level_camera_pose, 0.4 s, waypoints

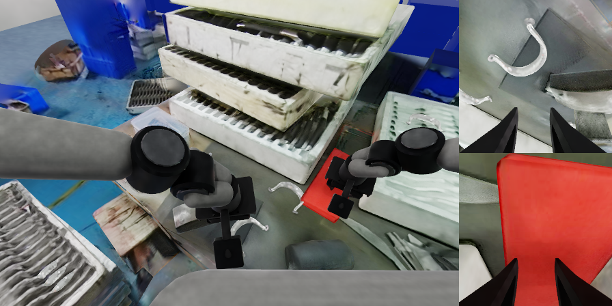R 296 504 354, 10 97 21, -85 -2 52, 34. L 3 417 239, 13 96 24, -99 14 -5, 29. Base. Camera 541, 0 72 70, 100 0 0
R574626339510597521415498552034 L501604310513596524401514495029 B500500500

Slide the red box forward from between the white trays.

R572626335509598520415497552035 L501604310513596524401514495030
